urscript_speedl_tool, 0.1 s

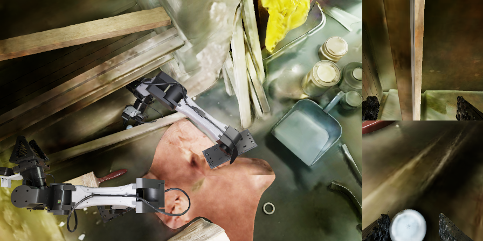R -242 1481 386, -49 45 -75, -84 -1 54, 47. L -455 953 201, -31 0 95, -2 -100 0, 70. Camera 1498, 0 96 27, 100 0 0

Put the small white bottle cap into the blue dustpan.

speedl(in_tool([-0.006, -0.002, -0.001, 0.00, 0.00, 0.00]), a=5) # right
rq_move(129) # right
speedl(in_tool([0.000, 0.000, 0.000, 0.00, 0.00, 0.00]), a=5) # left
rq_move(65) # left
